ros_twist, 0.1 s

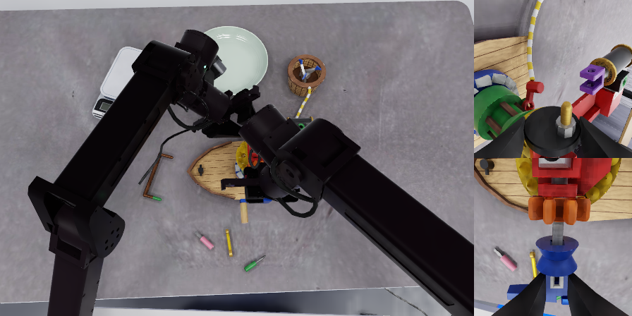R 282 -30 141, 0 22 -97, 6 -97 -22, 16. L 411 -16 135, -19 -71 -68, 6 -69 72, 40. Camera 148 13 748, 32 0 -95, 0 -100 0

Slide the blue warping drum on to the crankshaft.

right_twist: {linear: {x: 0.021, y: -0.006, z: -0.001}, angular: {x: 0.04, y: 0.07, z: 0.01}}
right_gripper: {position: 0.000}
left_twist: {linear: {x: 0.000, y: 0.000, z: 0.000}, angular: {x: 0.00, y: 0.00, z: 0.00}}
left_gripper: {position: 0.000}
